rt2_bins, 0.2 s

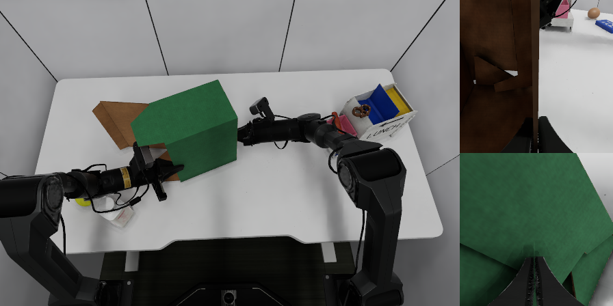R 421 -16 104, 14 89 -43, 70 -40 -60, 0. L 323 130 110, 36 -87 -34, -92 -39 2, 2. Camera 1 -1 880, 42 -1 -91, -1 -100 0

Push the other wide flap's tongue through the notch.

0 125 133 128 128 129 130 255 128 127 128 128 127 128 255
